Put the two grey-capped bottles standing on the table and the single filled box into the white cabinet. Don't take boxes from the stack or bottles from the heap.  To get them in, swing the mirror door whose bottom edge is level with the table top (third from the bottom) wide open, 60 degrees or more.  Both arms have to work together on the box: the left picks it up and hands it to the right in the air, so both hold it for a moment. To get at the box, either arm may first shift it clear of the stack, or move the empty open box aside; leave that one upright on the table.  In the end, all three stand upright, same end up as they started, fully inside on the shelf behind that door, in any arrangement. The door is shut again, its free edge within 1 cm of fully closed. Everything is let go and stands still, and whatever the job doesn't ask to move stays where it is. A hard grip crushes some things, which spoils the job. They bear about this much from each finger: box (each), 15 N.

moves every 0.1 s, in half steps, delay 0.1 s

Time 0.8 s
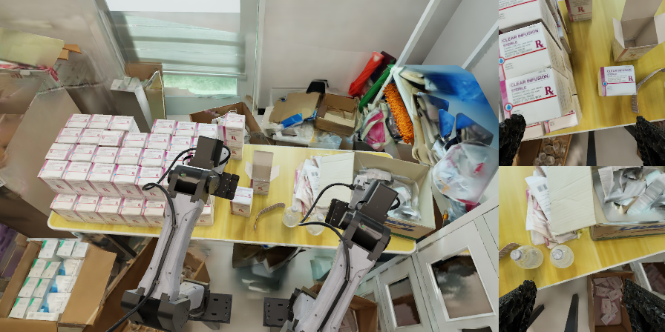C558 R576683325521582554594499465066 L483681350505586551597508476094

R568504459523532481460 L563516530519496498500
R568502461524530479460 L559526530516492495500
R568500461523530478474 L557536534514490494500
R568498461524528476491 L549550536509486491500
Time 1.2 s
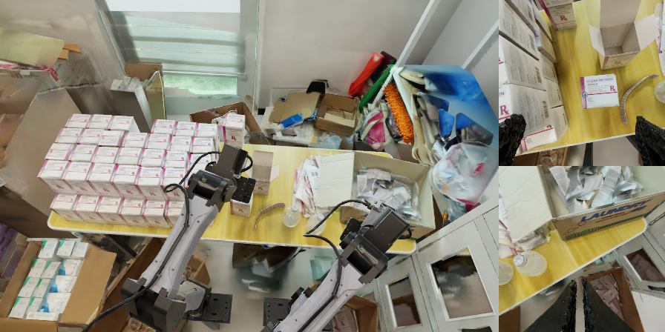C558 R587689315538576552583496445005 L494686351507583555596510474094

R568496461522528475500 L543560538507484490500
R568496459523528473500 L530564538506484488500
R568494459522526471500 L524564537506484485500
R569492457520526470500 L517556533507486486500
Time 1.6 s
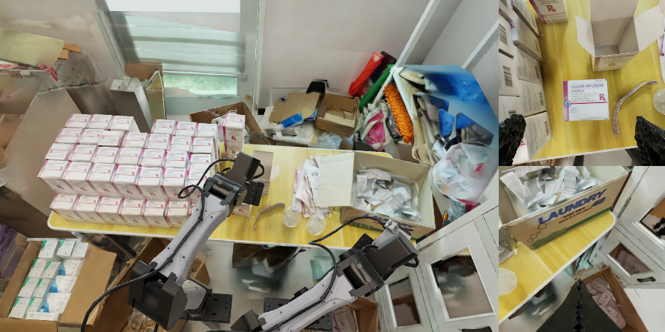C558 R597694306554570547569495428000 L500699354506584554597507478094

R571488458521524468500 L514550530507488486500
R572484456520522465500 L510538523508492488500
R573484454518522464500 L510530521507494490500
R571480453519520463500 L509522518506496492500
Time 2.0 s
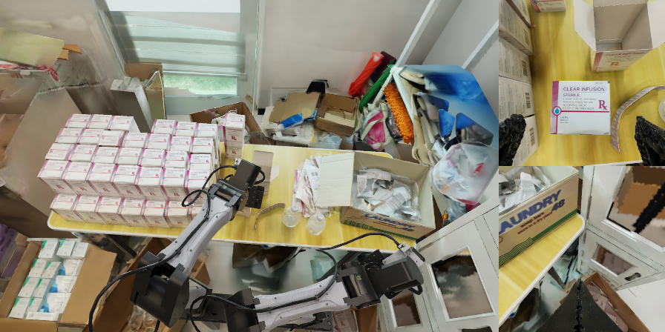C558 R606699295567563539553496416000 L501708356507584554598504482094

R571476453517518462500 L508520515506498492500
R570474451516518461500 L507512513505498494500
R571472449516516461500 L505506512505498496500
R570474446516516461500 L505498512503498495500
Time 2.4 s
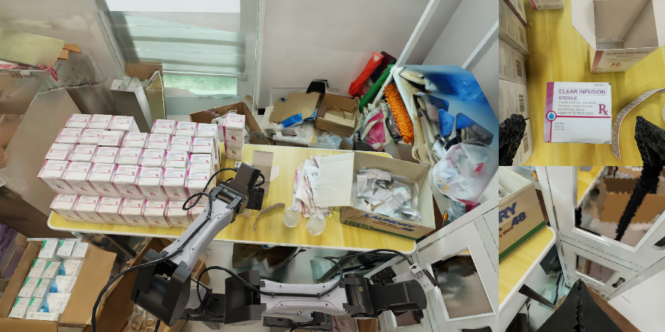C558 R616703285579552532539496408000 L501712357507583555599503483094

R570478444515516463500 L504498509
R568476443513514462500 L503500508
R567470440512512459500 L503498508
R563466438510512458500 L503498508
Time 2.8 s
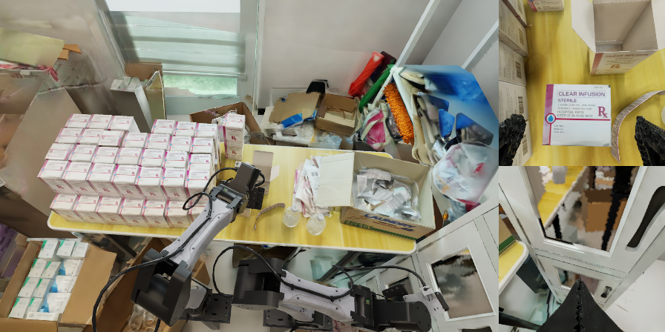C558 R625708274587544524527499404000 L501712357507583556599502483094

R558464444508510459500 L504498506
R544454462505504464500 L503498504
R539450468502502465500
R533454470500500469500
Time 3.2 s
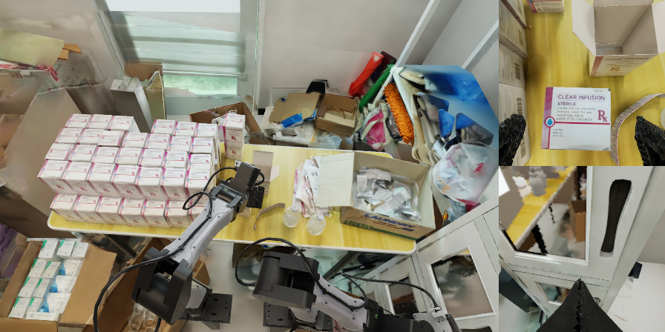C558 R632711265592535518519501402000 L502712358508582556599501484094

R528466472500502473500
R519470481500500478500
R516468486499498479500
R514470485501498480500
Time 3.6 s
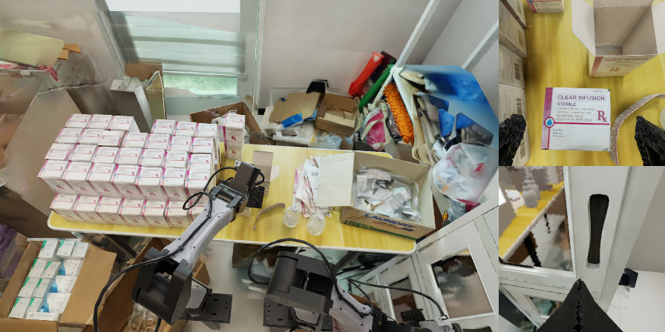C558 R635710260594529516516501401000 L502712358508582556599501484094

R514474485500500482500
R512476486501500485500
R511478488501500485500
R510480485501500485500
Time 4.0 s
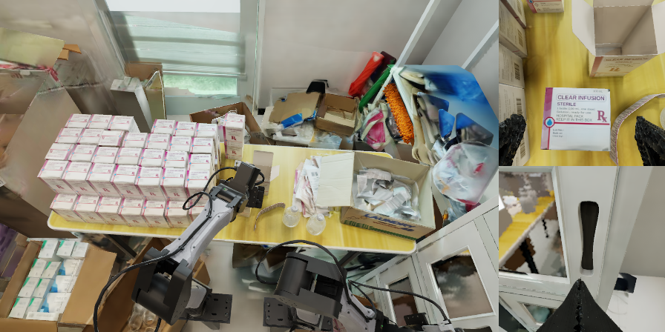C558 R637709258596525515515501401000 L502712358508582556599501484094

R509482487500500487500
R506480492499498488500
R505476498499498488500
R503478499498496490500
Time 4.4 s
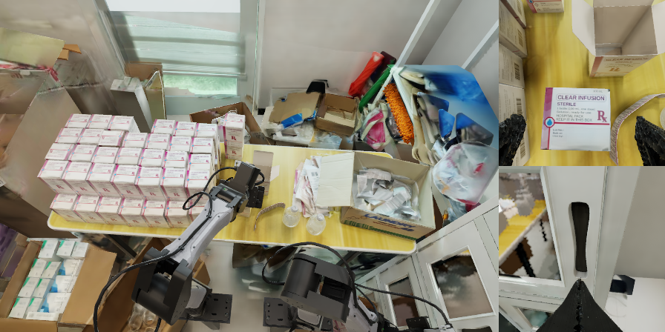C558 R638710256596523513514501401000 L502712358508582556599501484094

R503480499498498490500
R503482499500498491500
R503482499500498491500
R503486499499498493500
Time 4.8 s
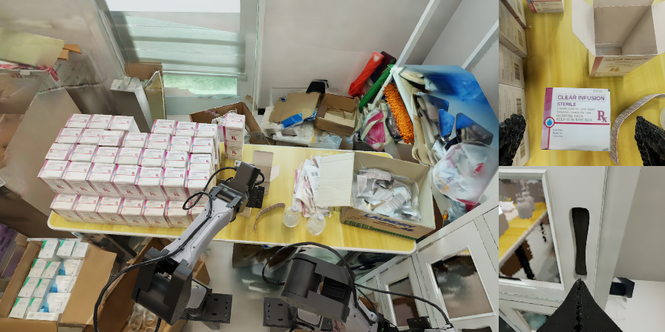C558 R639708256597521514514500401000 L502712358508582556599501484094

R500492500
R500496500
hold
hold
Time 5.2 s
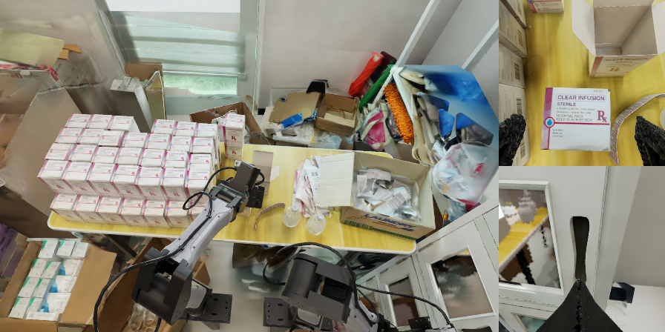C558 R639707256597519514515499401000 L502712358508582556599501484094

hold
hold
R519498503501500503507 L498510504502502501500
R539492507 L495520509502504501500
R558484510 L495526509
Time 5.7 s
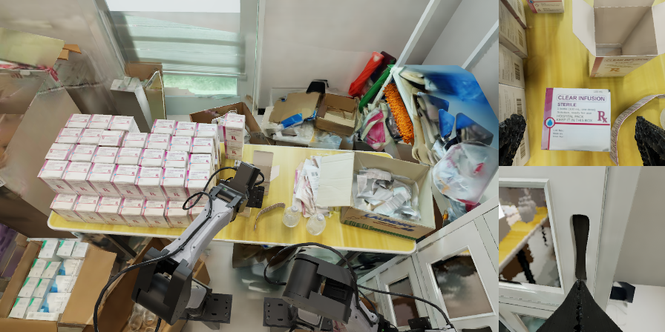C558 R639708256597520515515501401000 L502711359508582557599501484094

R571468510 L496536503499506502500
R572468508498504495500 L498546495496506503500
R568474504497506496500 L500550491494506504500
R562478503497506496500 L500548491496506503500
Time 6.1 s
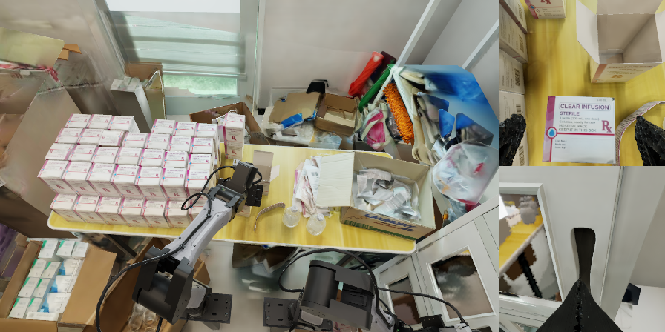C558 R648708258596521517517502402000 L501713360509581558599500484094

R560476502496506494500 L499546493496506503500
R553476502496506494500 L497546492496504503500
R548476502496506494500 L499544493496504503500
R534472500496504494500 L499544493496504503500
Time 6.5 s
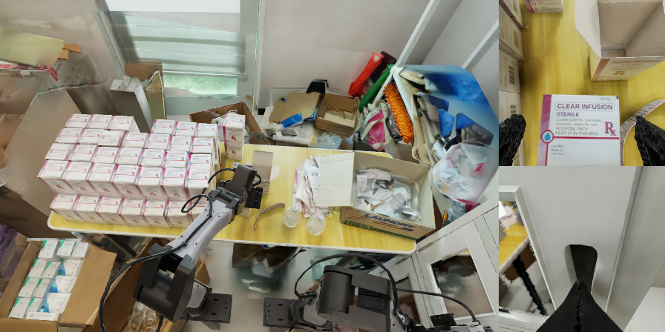C558 R655709259596522517517502401000 L501717360510581558599499484094

R525470499496504491500 L498546490495504504500
R519474528496504494500 L498546490495504504500
R518476557496504494500 L498546490495504504500
R516478551496504494500 L498546490496504503500
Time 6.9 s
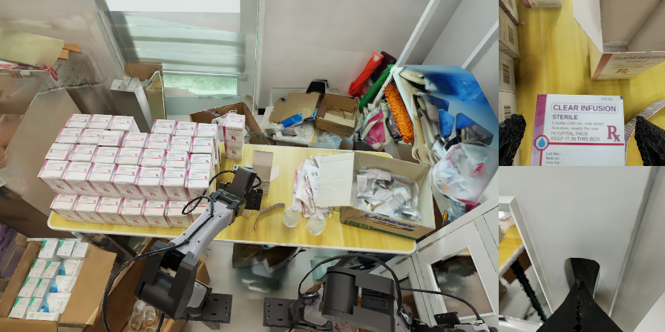C558 R657708260596522515515501401000 L501720360510581558599499483094

R510476532498502495500 L497544489
R485476537499502493500 L497542489
R462476539499508493500 L498538490
R439476540499516493500 L498534490497504505500
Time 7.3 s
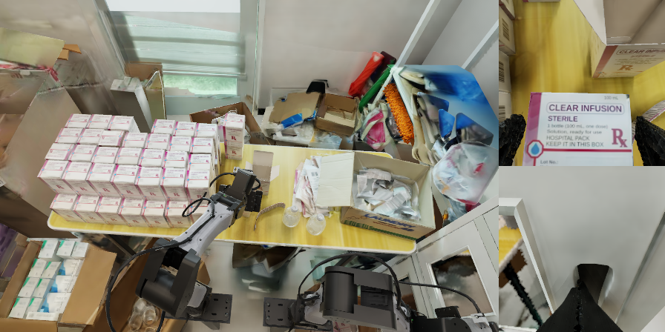C558 R657708261597523507507500400000 L501723360510581558599499483094

R431474543498518495500 L497530489495504504500
R431474547498520495500 L497526487495504504500
R433474551499520493500 L496526487495504504500
R433474556499518493500 L496526487495502504500
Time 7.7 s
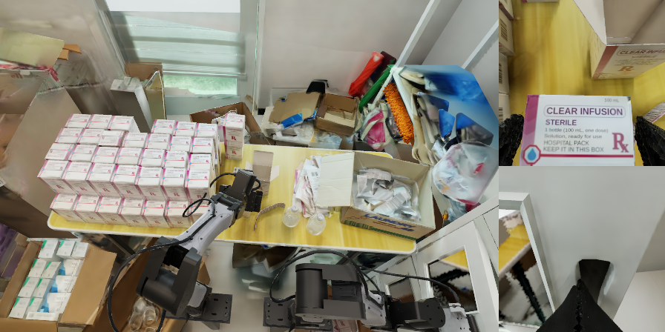C558 R645708262597523489490498401000 L501724361511581558599499483094

R436474559501518494500 L496526487495502504500
R441474557501514494500 L497522487495502504500
R445472555501510494500 L499514493
R449472534503500495500 L501506498
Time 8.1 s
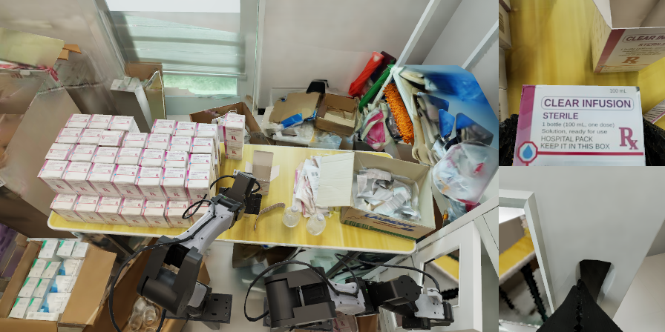C558 R634708265593522472472495404000 L501727359510582556598500483094

R452472516505492496500
R444470512507490504500
R435490509504492518500
R436502498501486537500
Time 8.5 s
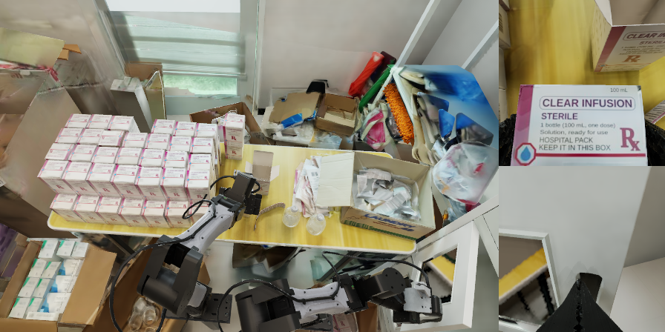C558 R626701268595516474473501404000 L501727359510582556598500482094

R442498486499480546500
R457488471500474547500 L499500497500500500495
R464494466498466548500 L499500497500500500495
R472500476498454551500 L498500499500500500495
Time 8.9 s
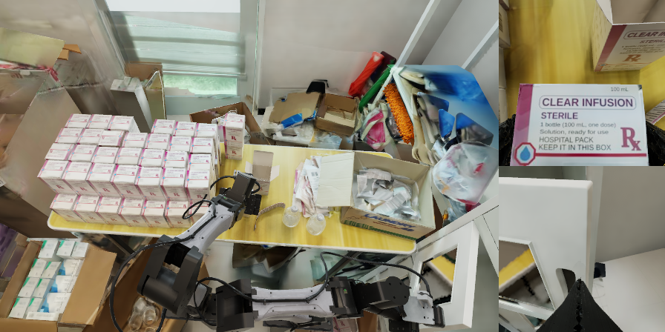C558 R619694261593528478477501403000 L501727359510582556598500482091

R482500491499442549500 L500498500500500500495
R500494504500432547500 L500498500500500500495
R511488513501428541500 L502498501500500500495
R531486523500426536500 L500498500500500500495
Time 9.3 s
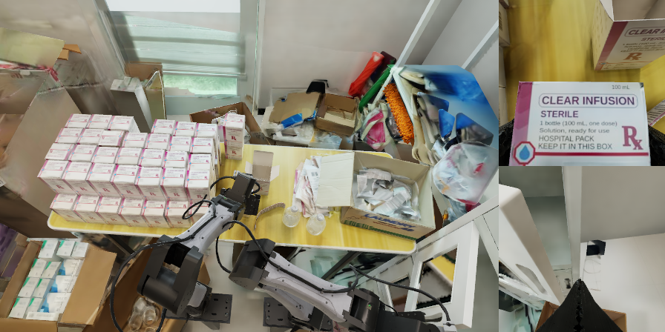C558 R619693250586550492491498400000 L501727359510582556598501482084

R542484524497428532500 L500498500500500500495
R550488530496432529500 L500498500500500500495
R551482528493436526500 L500498500500500500495
R530488551493448521500 L500498500500500500495
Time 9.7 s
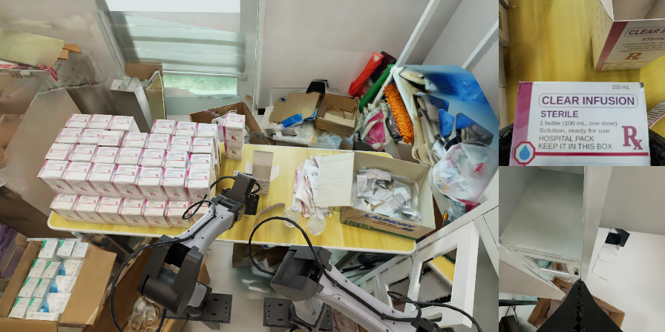C558 R630692248575564516522499402000 L501727359510582556598501482076

R509492574497458519500 L500498500500500500495
R476496603499468515500 L500498500500500500495
R464494605501476512500 L500498500500500500495
R442494594500484509500 L499498502500500500495
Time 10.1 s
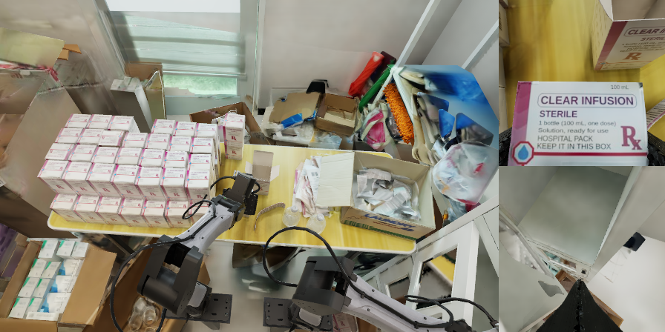C558 R635691256566569528540499408000 L501727359510582556598500482069

R424496591500488509500 L499498502500500500495
R410500584500490509500
R409504581503490511500
R408508583504488513500
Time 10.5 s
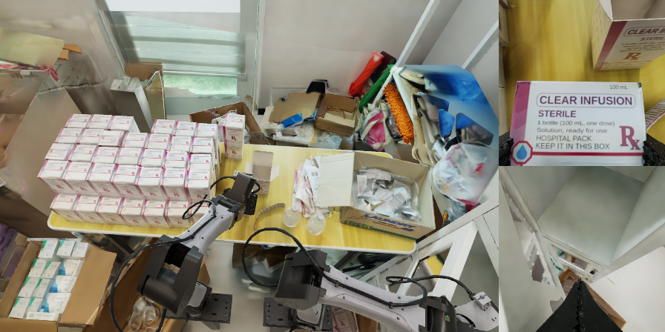C558 R627689267566569530545496411000 L501727359510582556598500482065

R410510582504488513500
R412512583504488513500
R413514581504488513500
R420514580502490514500
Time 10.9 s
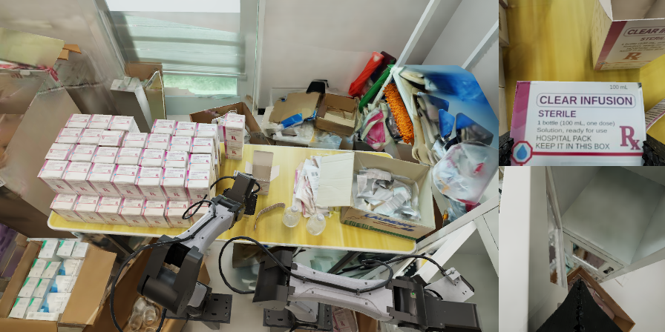C558 R617688280564569536552496415000 L501727359510582556598500482065

R427514577500494513500
R433514573500496513500
R437514569498500512500
R446510565497502510500
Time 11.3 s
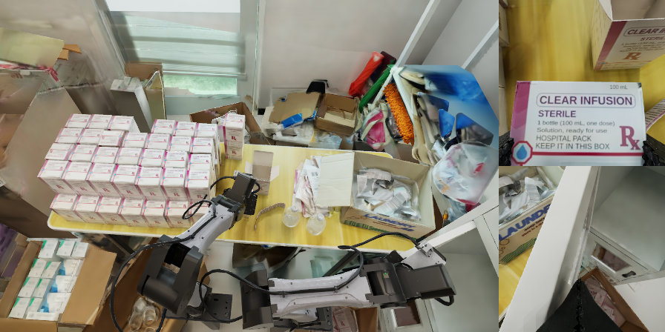C558 R607689295558569543560499420000 L501727359510582556598500482065

R454506564496504507500
R465494547496506503500
R475482532498506499500
R486460506500504496500
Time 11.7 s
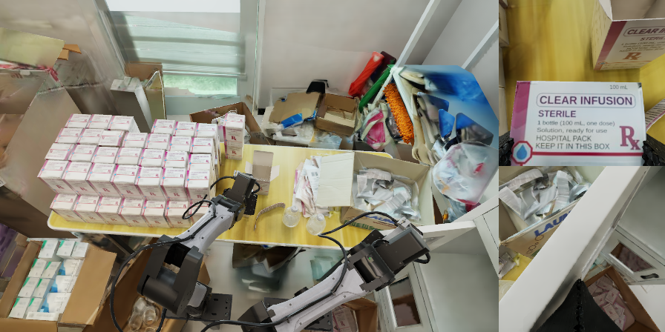C558 R599690309552572546566501425000 L501727359510582556598500482065

R493444492502502492500
R491434486502498492500
R485448486498496495500
R480462485496492498500
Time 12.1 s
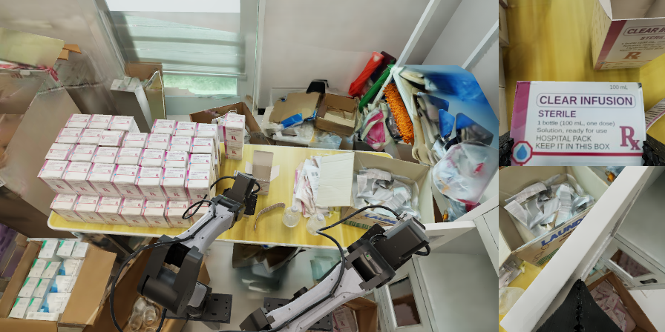C558 R599683310555568548565501424000 L501727359510582556598501482065

R477472488496490500500
R479474489496490500500
R478474491496490500500
R478476491496490500500
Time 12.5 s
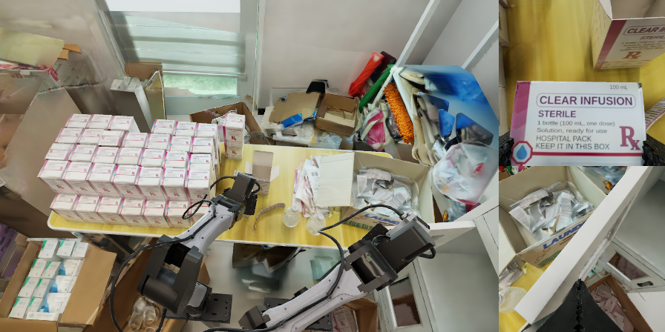C558 R599679308556567549566500425000 L501727359510583556598501482065

R480476492496490500500
R480480492497492501500
R480484494497492501500
R480490494496494500500
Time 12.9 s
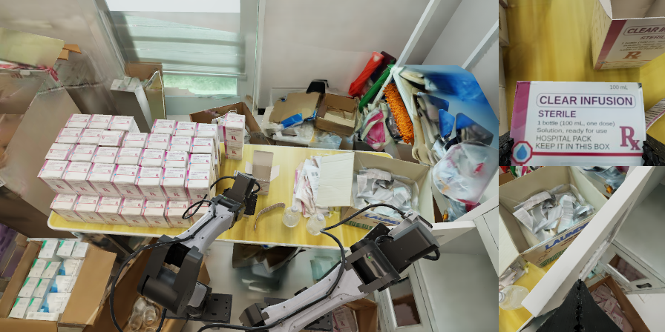C558 R599676308555567550567500426000 L501727359510583556598501482065

R480492494496494500500
R482490495496494500500
R482490495496494500500
R484492496
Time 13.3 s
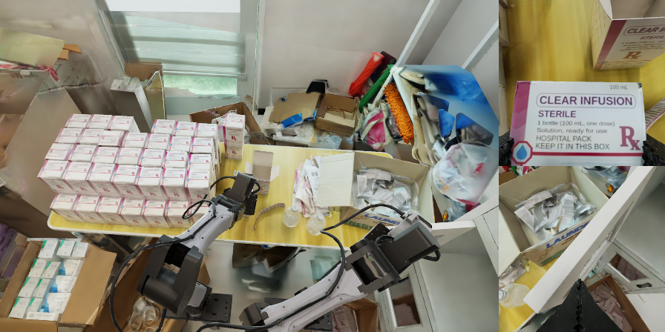C558 R598676308554567550568500427000 L501727359510583556598501482065

R488496496
R492502498
hold
hold
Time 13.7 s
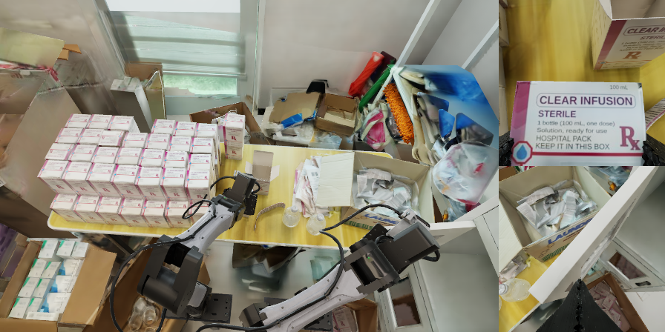C558 R596675307553568550569499428000 L501727359510583556598501482065

hold
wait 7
R486480509503486495500 L502480501
R470464518505472491500 L500460500
R457456527505458489500 L502442501502502501500
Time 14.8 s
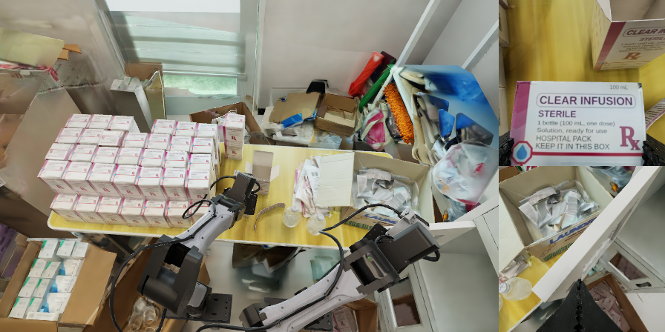C558 R595674308552567552572499430000 L501726359510583556598501482065

R447462533504450493500 L499432497504506502500
R441476537503446495500 L498430490506516505500
R436484541504444497500 L498426483507526508500
R438496547504444500500 L500430482510534512500
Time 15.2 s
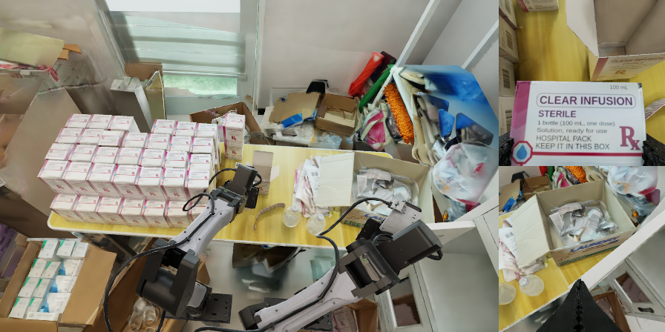C558 R589665313544561566585495448000 L502718361511581557598502479065

R439500552504442502500 L502434483511538513500
R438504556505440503500 L499440484511542513500
R437504557505440503500 L499442484512542511500
R438508556507442504540 L501438485512544508500
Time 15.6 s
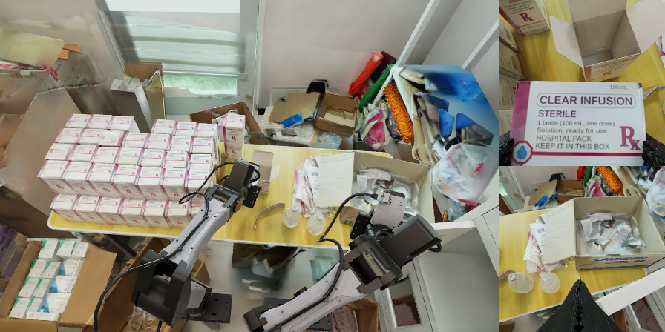C558 R581664320525559577596495473000 L503709360517580558592508463065

R438508556507442504540 L506436485512546506500
R440510555508442502540 L507436486513548505500
R441512557508442502540 L507438486513548505500
R441512557509442500540 L508440484512548502500
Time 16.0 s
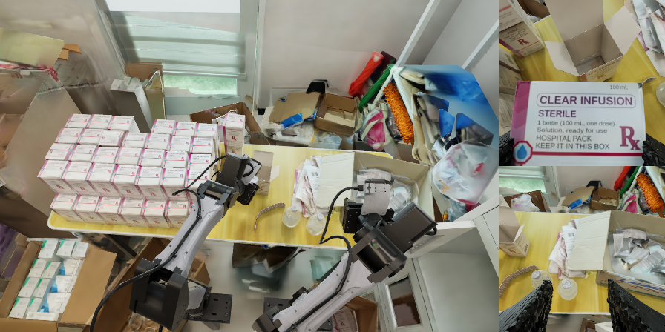C558 R573665329501557582600497501058 L503702361526578557583512446065

R443512558512444499526 L510440485512550502500
R445514559513444497511 L511444488513550500500
R446516560513444497500 L512448490514550498500
R445520559514444498500 L513456493514550498500
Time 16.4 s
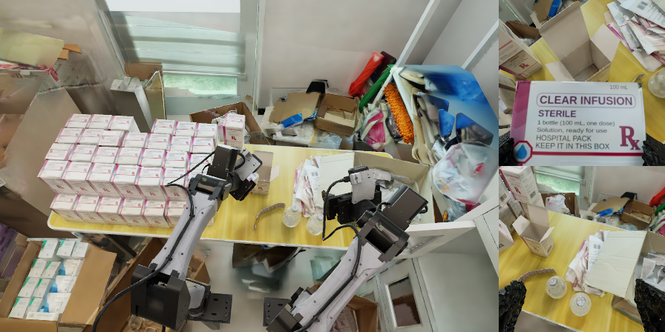C558 R565667338477555581595497529093 L503693361537575556571517431065

R445522559514444498500 L513462496513550497500
R443522558517444498500 L516470499513552497500
R439522557517444498500 L517472502513552497500
R439522557519444498500 L517474502513552497500
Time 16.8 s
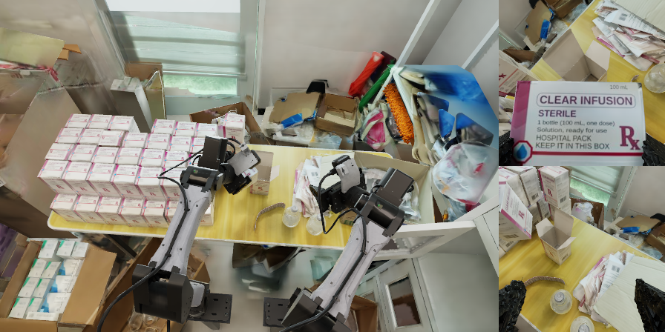C558 R556671348456551574584493554093 L502688364547571552556522420065

R439520557521446498500 L519474503515552497500
R438516556526446498500 L519476503515550497500
R438512556529446497500 L519480503516550495500
R436512555530446498500 L518482505518550496500
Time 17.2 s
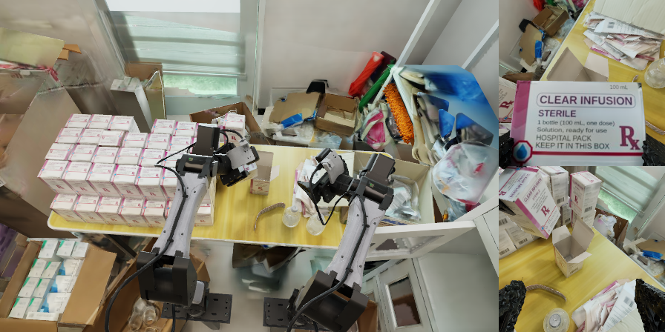C558 R548676357438547563566488574093 L503684368557568547538528412065

R436514555530448498500 L517484506518548496500
R435516552532450499500 L516486508520548497500
R434516549534450500500 L518486509520548497500
R435516548536452500500 L517488506520546497500
